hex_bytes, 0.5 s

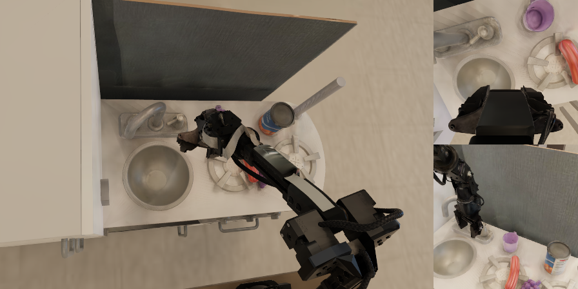R 150 638 174, 1 100 -1, 99 -1 -14, 46. Camera 765, 28 92 27, 96 -29 0

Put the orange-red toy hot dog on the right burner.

8A1B398F780D82D5411E4
